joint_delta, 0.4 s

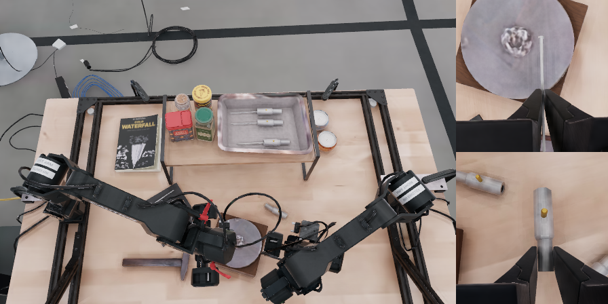R joints 31 121 88 -78 18 139, -117 -163 63, 44 -14 -89, -26 -97 2, 12. L joints -21 108 82 -47 -7 -20, -130 61 111, 1 -33 -94, -100 -1 -1, 2. Camera -296 31 1046, 42 -1 -91, -3 -100 0

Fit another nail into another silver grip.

R515411437644580069488 L500500500500500500498
